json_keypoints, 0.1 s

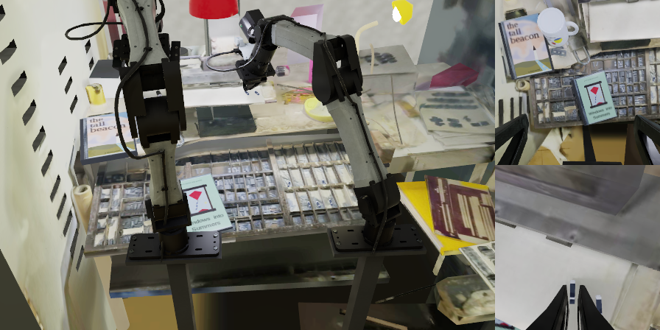R 494 41 154, 42 25 -87, 43 -90 -5, 12. L 270 275 315, 48 0 -88, 0 -100 0, 98. Camera -675 101 756, 79 -4 -61, -5 -100 0
{"right": {"points": [443.2, 10.9, 258.2, 487.3, 55.6, 154.7, 501.0, 26.5, 153.0]}, "left": {"points": [212.0, 275.2, 420.7, 269.5, 216.3, 315.2, 269.7, 334.5, 315.5]}}

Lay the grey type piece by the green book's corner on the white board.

{"right": {"points": [441.5, 7.8, 288.7, 487.2, 57.3, 188.1, 501.3, 28.3, 185.4]}, "left": {"points": [212.0, 275.2, 420.8, 269.6, 216.3, 315.4, 269.7, 334.5, 315.6]}}
